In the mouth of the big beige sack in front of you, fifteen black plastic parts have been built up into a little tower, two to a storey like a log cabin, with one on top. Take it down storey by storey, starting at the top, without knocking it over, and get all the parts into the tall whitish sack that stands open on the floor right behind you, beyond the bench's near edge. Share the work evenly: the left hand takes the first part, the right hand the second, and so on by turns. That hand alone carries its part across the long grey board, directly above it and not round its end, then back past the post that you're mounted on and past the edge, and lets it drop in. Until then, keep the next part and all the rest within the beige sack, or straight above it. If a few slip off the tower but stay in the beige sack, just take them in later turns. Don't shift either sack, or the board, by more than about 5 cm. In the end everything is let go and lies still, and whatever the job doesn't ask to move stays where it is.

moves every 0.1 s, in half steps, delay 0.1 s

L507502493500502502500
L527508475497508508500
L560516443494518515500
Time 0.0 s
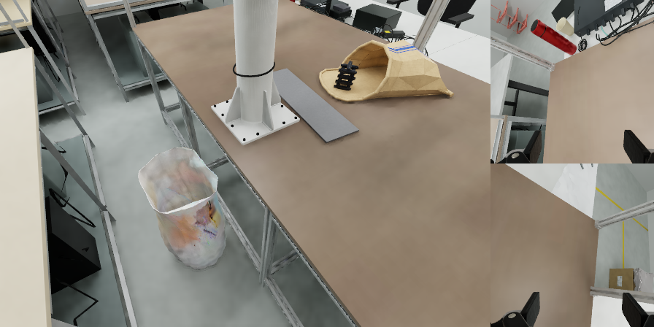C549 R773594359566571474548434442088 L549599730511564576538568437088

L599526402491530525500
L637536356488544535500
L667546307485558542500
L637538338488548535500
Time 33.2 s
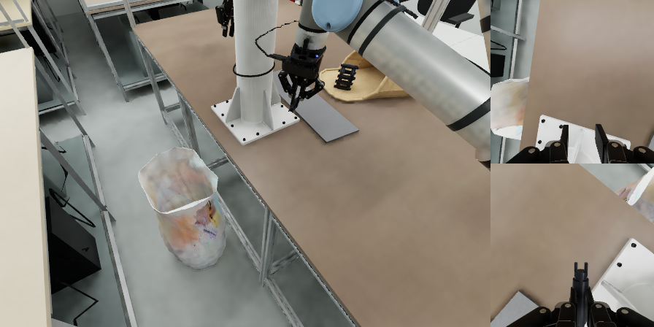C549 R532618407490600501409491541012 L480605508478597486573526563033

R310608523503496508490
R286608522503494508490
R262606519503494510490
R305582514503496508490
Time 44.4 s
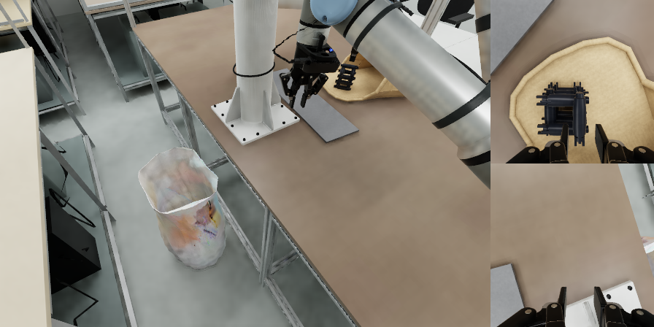C549 R536615405491599492402490484033 L611630506500600500539500592033

L496544500
L496536500
L496536500
L494534499
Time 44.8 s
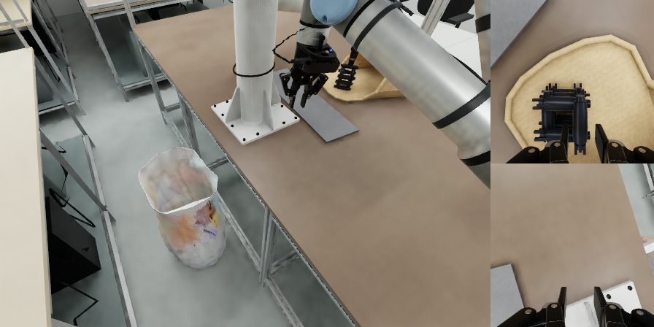C549 R536615405491599492402490484033 L611635506500600500539500592033

L494528501
L494522501
L494518501500500500495
L496512500500500500495
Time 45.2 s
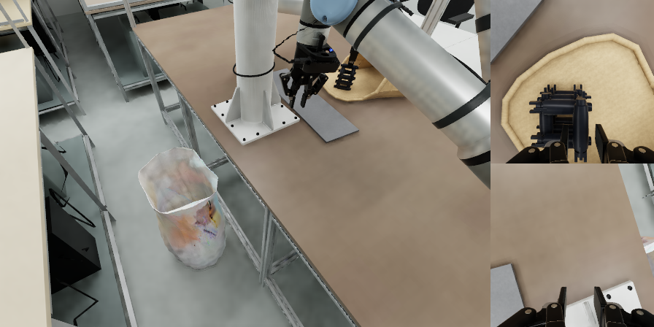C549 R536615405491599492402490484033 L611637506500600500539500592033

L496510500500500500467
L496508500500500500467
L494506499500500500471
L494504499500500500472
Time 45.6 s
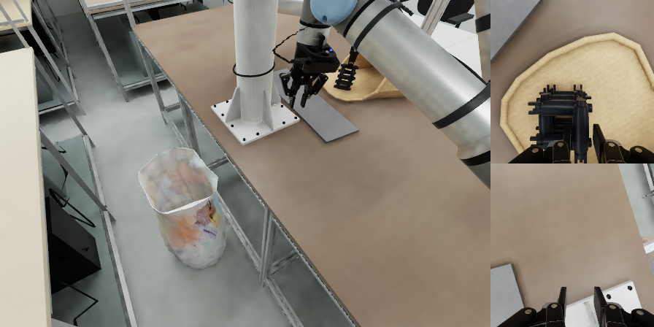C549 R536615405491599492402490484033 L611638506500600500539500592022

L496496500500500500485
L496488500500502500488
L496476500500502502488
L498464500500502500488
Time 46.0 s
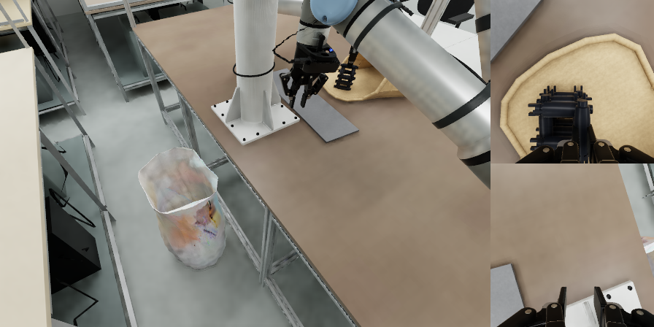C549 R536615405491599492402490484033 L611638506500600500539500592012

L500454500
L504448500
L506444501
L506442499
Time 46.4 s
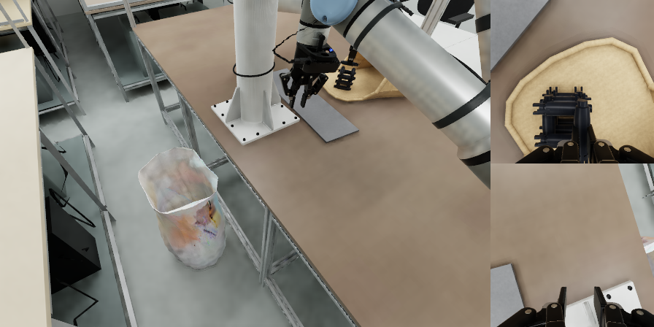C549 R536615405491599492402490484033 L610634506500600500540500592012

L504450499
L504462499
L504474500
L504482500
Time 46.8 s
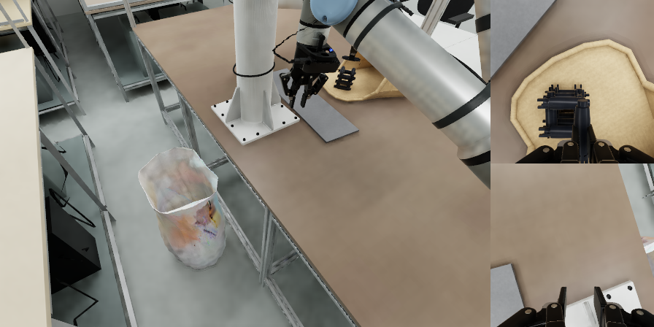C549 R536615405491599492402490484033 L610629506500600500540500592012

L504488500
L506490501
L506492499
L504492499
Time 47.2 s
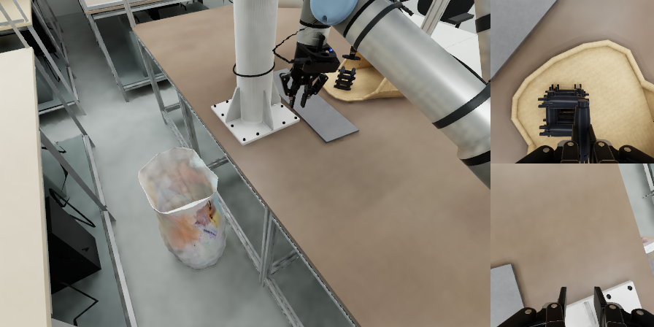C549 R536615405491599492402490484033 L610628506500600500540500592012

L504494499
hold
hold
hold
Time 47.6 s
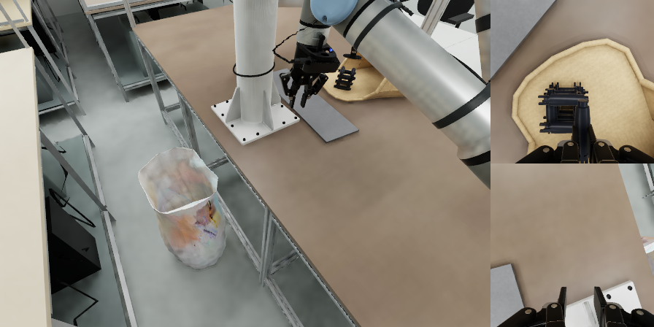C549 R536615405491599492402490484033 L611628506500600500540500592012

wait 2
L488506499
L461516489500502502490
L418530478498506504490
L363546465497510508490
L308556454495516509490
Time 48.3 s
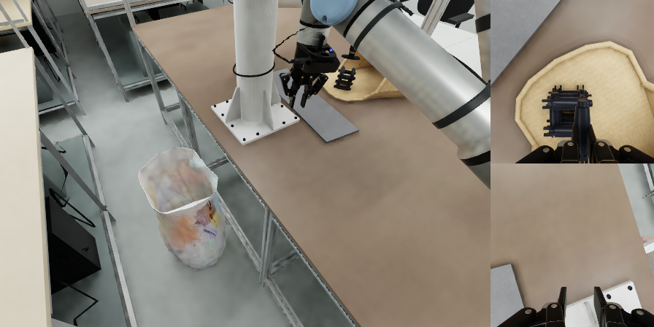C549 R536615405491599492402490484033 L607628505500600500541500591012

L257556447495520511490
L296544458495518509490
L263534460493520509490
L232520467493524509490
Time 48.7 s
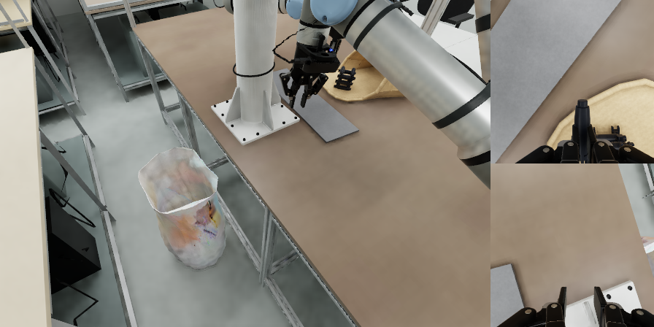C549 R536615405491599492402490484033 L583635499496600497547504588012

L281512475493518507490
L246496482493522509490
L223474492491524511490
L276474498493520509490
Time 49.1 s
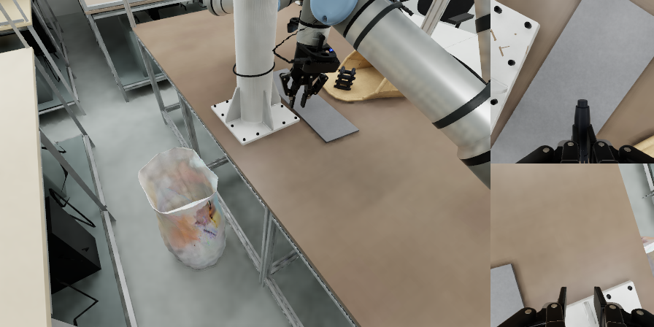C549 R536615405491599492402490484033 L555636495492600495555509583012

L253452509491522511490
L245430523491524511490
L296440521491520509490
L288420532491522509490
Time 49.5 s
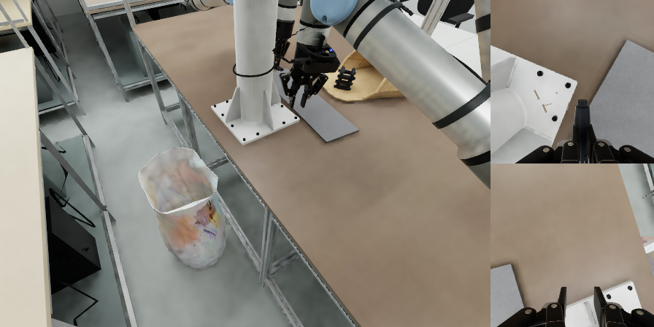C549 R536615405491599492402490484033 L525631496488599492562514577012

L293404543489522509490
L296386553489524509490
L309376559489522509490
L338380558489520509490
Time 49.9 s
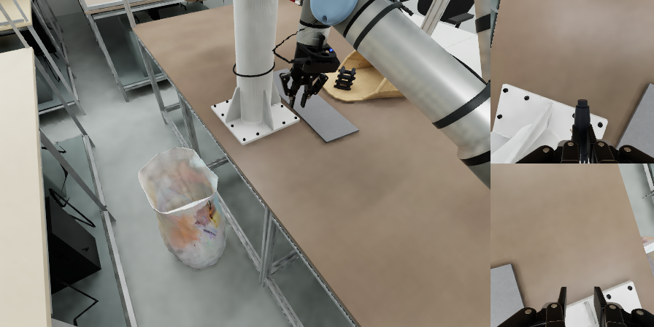C549 R536615405491599492402490484033 L500621500483598489568520571012

L372394553491516507490
L410420541493512505490
L444446529496508503490
L468468518498506502490
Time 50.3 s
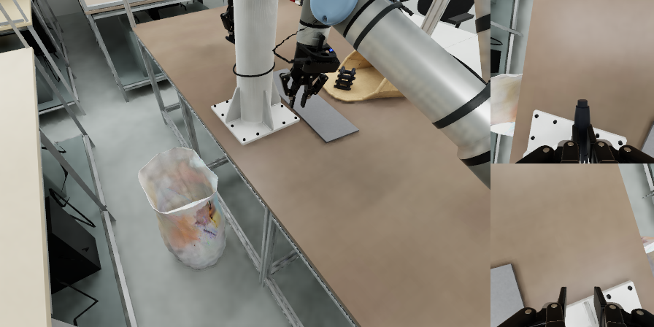C549 R536615405491599492402490484033 L484608506480597486572524565012

L483484510
L491494505
L494498503
L496500501
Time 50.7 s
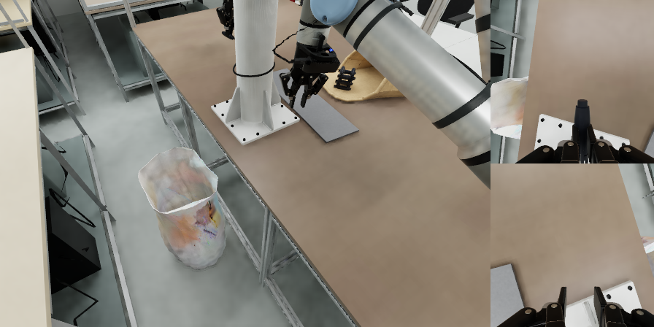C549 R536615405491599492402490484033 L481605508479597486573525563012

hold
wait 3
L499508492500498500490
L494532465502494500490
L487566426502490500490
